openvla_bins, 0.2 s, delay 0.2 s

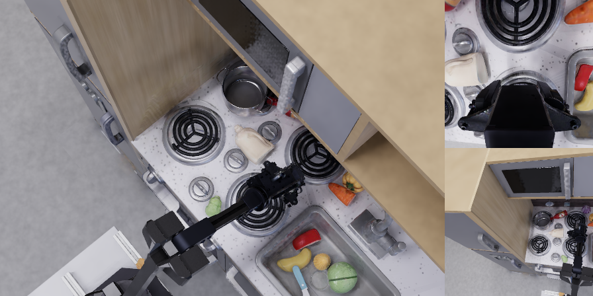R 112 72 1353, -2 9 100, 58 81 -6, 52. Camera 1372, -1 -27 -96

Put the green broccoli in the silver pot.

116 131 119 124 124 103 224
